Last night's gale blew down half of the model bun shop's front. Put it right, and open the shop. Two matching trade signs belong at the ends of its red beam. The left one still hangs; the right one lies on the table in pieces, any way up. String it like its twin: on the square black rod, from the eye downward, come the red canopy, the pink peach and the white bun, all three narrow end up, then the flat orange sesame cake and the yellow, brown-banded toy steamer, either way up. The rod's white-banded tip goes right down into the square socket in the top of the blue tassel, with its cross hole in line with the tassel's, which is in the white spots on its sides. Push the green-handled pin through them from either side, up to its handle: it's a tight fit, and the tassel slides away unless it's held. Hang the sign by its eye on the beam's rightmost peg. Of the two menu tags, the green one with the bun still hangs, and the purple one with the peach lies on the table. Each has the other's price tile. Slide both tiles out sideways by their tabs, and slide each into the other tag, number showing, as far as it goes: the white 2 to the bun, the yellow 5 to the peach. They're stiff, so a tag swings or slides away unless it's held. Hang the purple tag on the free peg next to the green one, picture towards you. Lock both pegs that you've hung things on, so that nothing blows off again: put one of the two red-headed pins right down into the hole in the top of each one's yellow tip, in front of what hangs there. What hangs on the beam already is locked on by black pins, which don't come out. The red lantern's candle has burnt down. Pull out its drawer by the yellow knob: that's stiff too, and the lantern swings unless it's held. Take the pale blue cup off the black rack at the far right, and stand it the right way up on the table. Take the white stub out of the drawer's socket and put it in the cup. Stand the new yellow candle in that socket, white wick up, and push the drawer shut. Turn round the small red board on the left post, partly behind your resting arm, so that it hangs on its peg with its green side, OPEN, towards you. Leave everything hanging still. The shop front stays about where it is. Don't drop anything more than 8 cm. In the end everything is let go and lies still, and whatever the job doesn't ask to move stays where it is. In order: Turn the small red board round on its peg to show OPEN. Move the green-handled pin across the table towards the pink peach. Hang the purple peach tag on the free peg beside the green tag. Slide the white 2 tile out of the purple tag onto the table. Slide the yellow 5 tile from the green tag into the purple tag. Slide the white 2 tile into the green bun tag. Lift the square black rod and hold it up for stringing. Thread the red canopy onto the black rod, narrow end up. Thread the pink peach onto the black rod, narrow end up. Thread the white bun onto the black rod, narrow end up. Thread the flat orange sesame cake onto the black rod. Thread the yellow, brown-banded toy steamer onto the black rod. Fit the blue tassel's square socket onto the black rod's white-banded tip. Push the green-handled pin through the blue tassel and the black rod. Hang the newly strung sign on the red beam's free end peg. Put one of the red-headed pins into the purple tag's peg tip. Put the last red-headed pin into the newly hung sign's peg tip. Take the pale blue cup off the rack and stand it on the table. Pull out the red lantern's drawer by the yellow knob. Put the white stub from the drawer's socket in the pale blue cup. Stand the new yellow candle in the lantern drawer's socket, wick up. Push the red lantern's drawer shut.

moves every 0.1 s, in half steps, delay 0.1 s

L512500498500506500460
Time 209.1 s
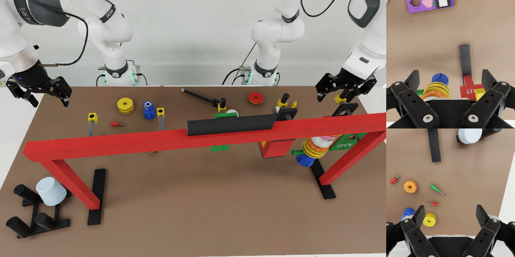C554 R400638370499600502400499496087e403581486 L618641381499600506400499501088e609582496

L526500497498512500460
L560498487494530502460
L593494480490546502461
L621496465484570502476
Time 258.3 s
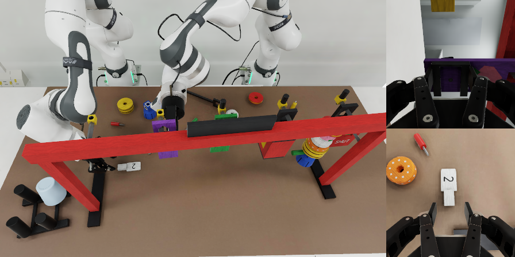C554 R432705357550586505510500400051e409594461 L491645338502500400501600501052e565601481

L490510484498504500518
R512492500502508496490 L490510484498504500518
R524484499504516492490 L490510486500504498513
R552460497512538480491 L483494542
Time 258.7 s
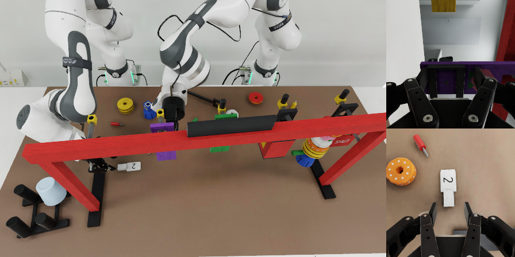C554 R433705356552585504507500400041e409594461 L491645337502500400501600500070e565601481

R576440496521556472500 L476476597
R604414497531574461500 L496482592
R622400501537586453500 L528492573
R632394507545588445500 L585506548502494500500
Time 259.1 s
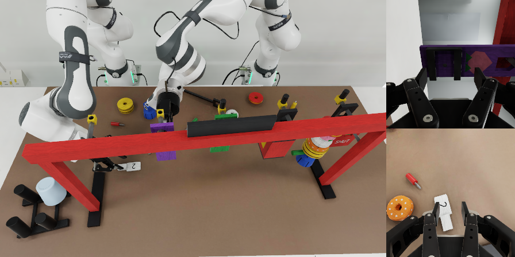C554 R446696353565576496481511402041e409592463 L485644343499499400501600499070e565600483

R632394509549588443500 L625514531502492500500
R632398511558582437500 L661512538502492500507
R630402511562578435500 L679506552504494500507
R630406509566570430500 L681498562504494500506
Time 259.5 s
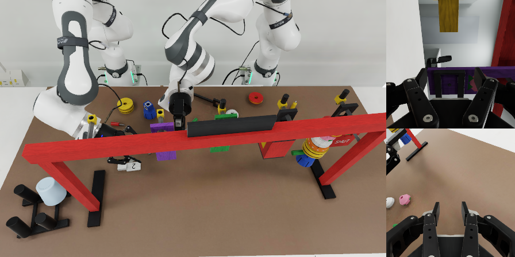C554 R470675350584549478451551429041e411588470 L502647343501498400501600498076e572594486

R628408507568564428500 L678494568504494502500
R628408507570556424500 L649492556504496502500
R628410505572548420500 L621494543
R616418505568538426500 L579498522
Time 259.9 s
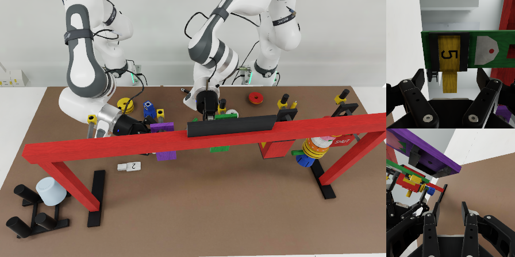C554 R489660349591524465463584462041e413587474 L521646346503499400501600499076e582588490

R604430505562530431500 L548502505
R576450504549522447500 L522504501
R556466501537516461500 L510504498
R530488501524508481500 L504504500
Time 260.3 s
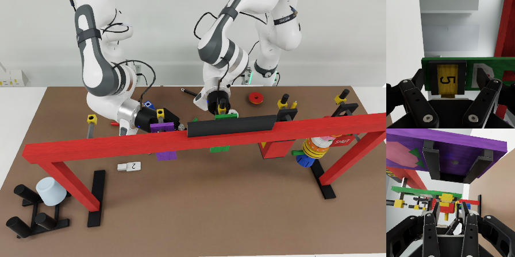C554 R505647349589501455494599491041e416587475 L529646345504499400501600499076e586586492

R512502498516504492500 L502502500
R504508498510504498500
R502512498508504500500 L502504502
R502514498506502502500 L500506502
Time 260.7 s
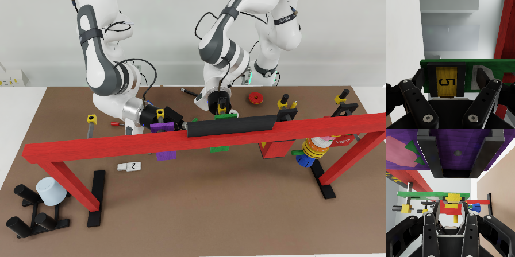C554 R508645349588498453501600497041e416587475 L529645345504499400500600499076e586586492

R502514500506502504500 L500506504
R504514500 L500504504
R504510502 L500504504
R502506502 L502502502500498500460
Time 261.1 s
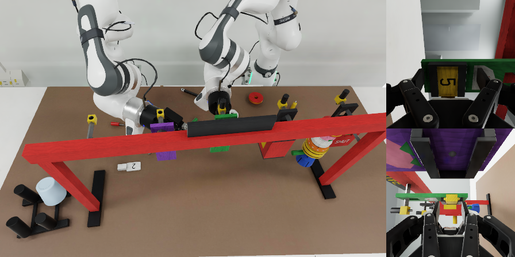C554 R508646349588499453500600500041e417587475 L529646345504500400500600500076e586586491

L502502502500498500460
R496500498 L502502502500498500460
L502502502500498500460
L502502502500498500460
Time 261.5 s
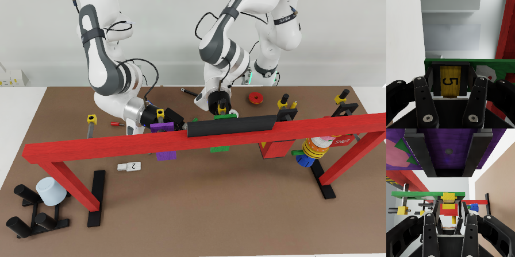C554 R508646349588500452500600500041e417587475 L529646345504500400500600500052e586586491

L502500502500498500460
L502500502500498500460
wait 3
R506500496
R512498492502500498500
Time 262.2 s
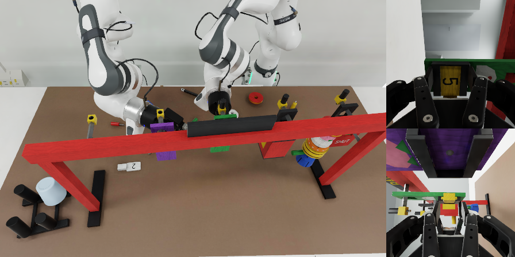C554 R508646349588500452500600500041e417587475 L529646345504500400500600500052e586586491

R524498485
R537500475502500496500
R541504471
R543510467
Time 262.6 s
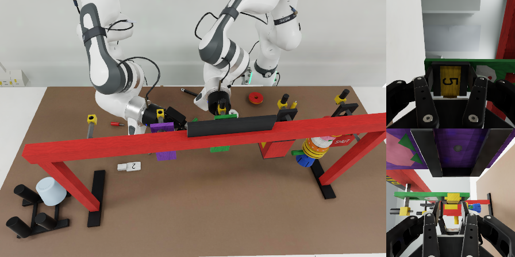C554 R510644349588500453501600500041e418587475 L529646345504500400500600500052e586586491

R533514469
R525514473
R517512476
R510510482
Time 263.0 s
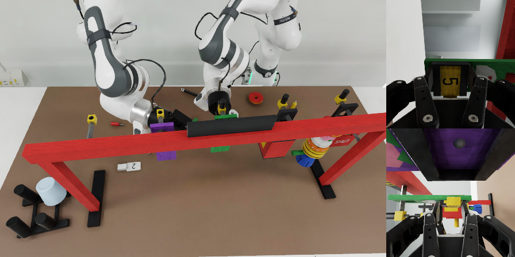C554 R514645346589500454501600500041e419589472 L530646345504500400500600500052e586586491

R508508484
R506508486
R506508486
R506508488
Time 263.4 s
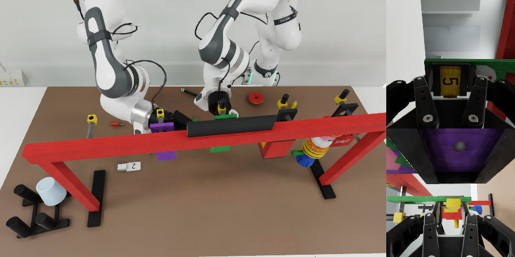C554 R515645346588499453501600501041e420589472 L530646345505500400501600500052e586586491

R506508488502502498460
R506506490502500498460
R502502494500500498461
R498500496500500498477
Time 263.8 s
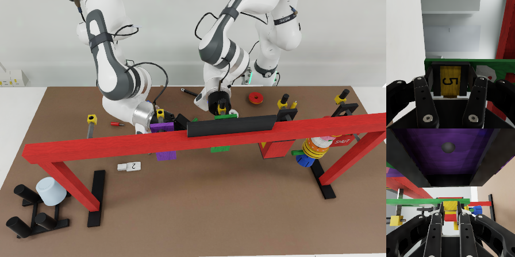C554 R516646345588499453502600502022e420590470 L530646345505500400501600500052e586586491

R494500498500500500477 L496498500
R490498498500500500477 L494498502
R478500497 L494498502
R468500495 L494498502
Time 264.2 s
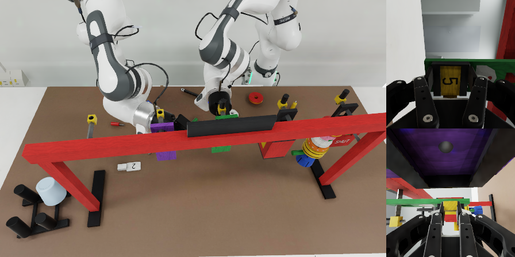C554 R516646344588499453502600502022e420590470 L530646345505500400501600500052e586586491

R450500495 L496500502
R436502494
R422504494
R406504492 L504504500
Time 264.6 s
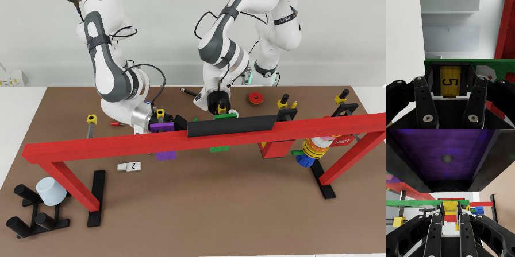C554 R514645344588497453504600502022e419590470 L529645345504500400500600500052e586586491

R400504490 L508504500
R402504494 L508506498
R422504504 L510506498
R446502519 L510506498
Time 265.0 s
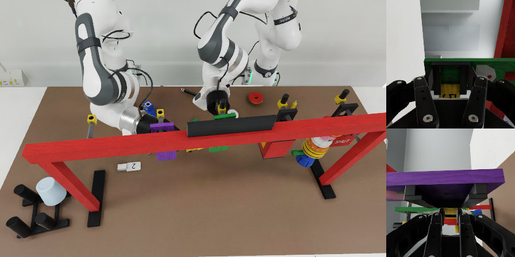C554 R503646338587497451504600501022e417590469 L528645345504500400500600500052e586586491

R473500531500494506490 L510506498
R489496540500492504490 L508504498
R495494540500492504490 L506502500500500500524
R495494540500492504490 L502502502500500500524
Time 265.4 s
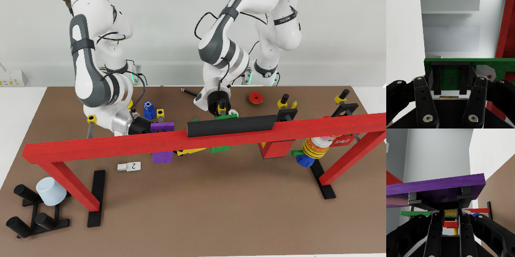C554 R500647337586497450504600501022e416590469 L530646345505500400501600500052e586586491

R495494540500492504490 L500500502500502500524
R495494540500492504490 L498500502500502500518
R493494540500494504490 L498500502500502500505
R491496536
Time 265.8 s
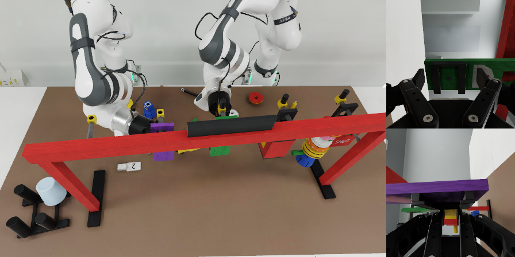C554 R500646340587498452503600501022e416589470 L530646345505500400501600500076e586586491

R493498538
R495502540
R475504535500502502490
R453502531
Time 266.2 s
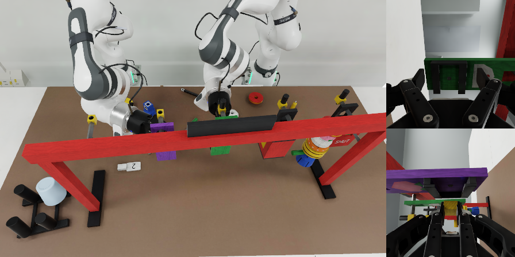C554 R498646345588499452502600502022e414587474 L530646345505500400501600500076e586586491

R410500514498510502490
R374498499498514502490
R342500482496518502490
R327498472496520504490
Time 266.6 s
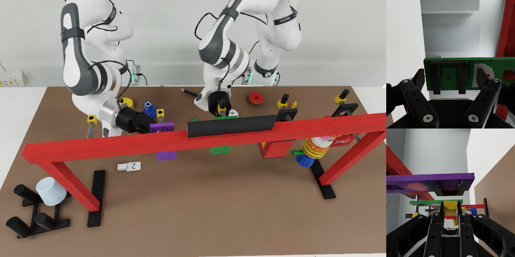C554 R483646345585500447502600502022e411585478 L530646345504500400501600500076e586586491

R349500466496518504490
R379500465496514502490
R433500466496508502490
R471502465498506502490
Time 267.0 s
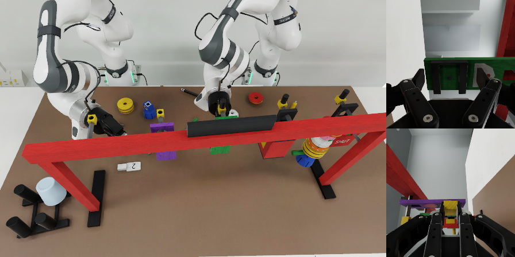C554 R460646340579499439501600500022e407584480 L529646345504500400501600500076e586586491

R501504466
R513504464
R513506462 L500496504
R513508462 L500496506
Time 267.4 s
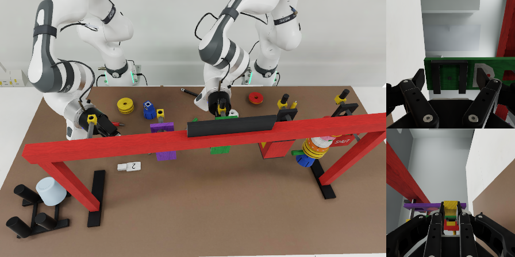C554 R459645339579499439501600500022e406584480 L529646345504500400501600500076e586586491

R513512464 L498496516
R513514466 L497496526
R511516466 L485496538500502500500
R511514468 L475496545
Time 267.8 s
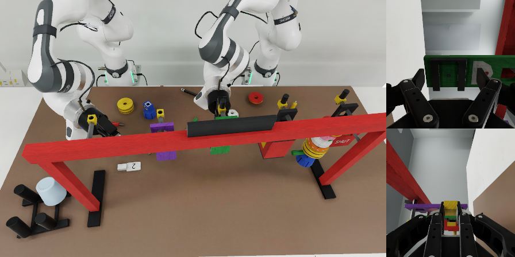C554 R460645338579499438501600500022e407584479 L528646347503501400500600501076e587586493

R511512470 L441496537498506500500
R509508478 L413496524498508498500
R504504486 L380498499498512498500
R500498494 L355500476498514498500
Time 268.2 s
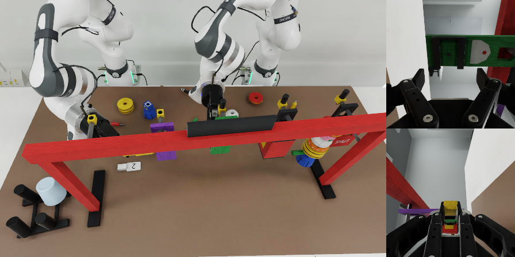C554 R461647335579500438500600500022e407585476 L520645353497501400499600501076e587585494

R496494500 L347506450498512496500
R496492504 L346516430498512496500
R496494506 L374524419500506496500
R496494506 L400528416500504496500
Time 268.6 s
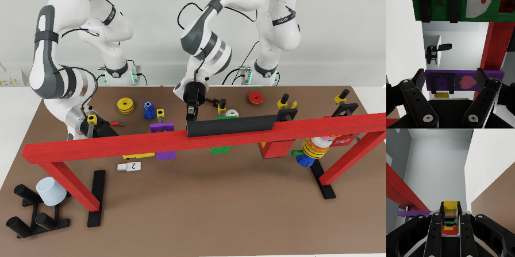C554 R462647334579500438500600500022e407586475 L501643351488499401499600500076e580589491

R496494506 L432526420
R496494506 L458524427
R496494506 L473520441
R496496506 L481520452
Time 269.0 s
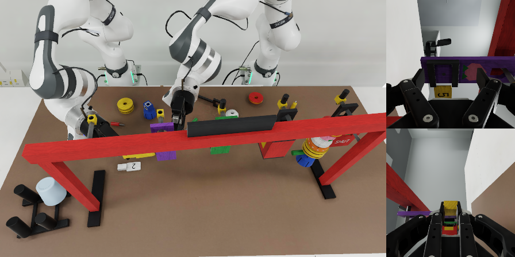C554 R461647334579500438500600500022e407586475 L492644343485498401500600499076e571595485

R498496508 L485520464
R498496508 L487520472504496498500
R498498508 L487522476504496498500
R498500508 L489522478504496498500
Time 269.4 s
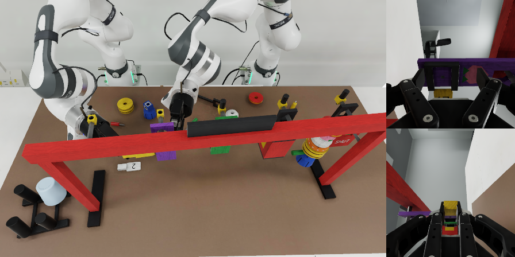C554 R461646334579500438500600500022e407585476 L491643340485499401499600499076e570596484

R498502506 L489522478504496498500
L491522478504494498500
L488520480502496498460
L490512484500498498460
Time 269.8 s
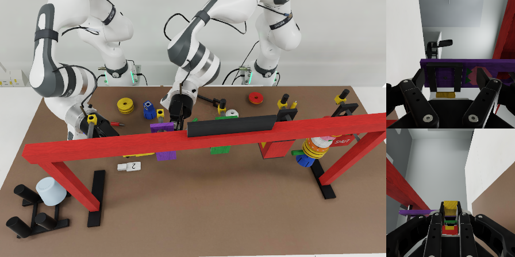C554 R461646335578500438500600500022e407585476 L491645339486500401500600500075e569597483

L492506490500500498460
L498498496500500500460
L500496502500500500460
L500496506500500500460
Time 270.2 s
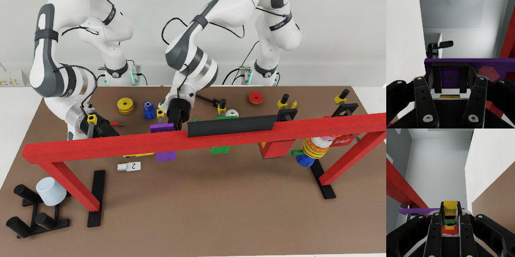C554 R461646335578500438500600500022e407585476 L490647337487500401500600500052e567599481

L500496506500500500460
L500496506
L500496506
L500496506
L500496506
L500496506
L500496506
L500496506
L500498506
L502498504
L502500504
